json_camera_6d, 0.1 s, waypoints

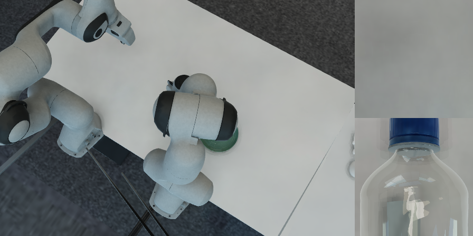R 26 -54 1440, 1 27 96, 64 74 -21, 76. L -249 -324 1241, 0 23 97, 84 53 -12, 78. Camera 1414, -1 -27 -96
{"right": {"position": [0.026, -0.054, 1.440], "rotation": [0.771, -0.615, 0.166, 0.637, 0.741, -0.215], "gripper": 0.076}, "left": {"position": [-0.249, -0.324, 1.241], "rotation": [0.543, -0.817, 0.192, 0.840, 0.529, -0.124], "gripper": 0.078}}

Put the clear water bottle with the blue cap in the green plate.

{"right": {"position": [0.028, -0.053, 1.443], "rotation": [0.772, -0.615, 0.162, 0.636, 0.741, -0.217], "gripper": 0.078}, "left": {"position": [-0.249, -0.324, 1.241], "rotation": [0.543, -0.817, 0.192, 0.840, 0.529, -0.124], "gripper": 0.078}}
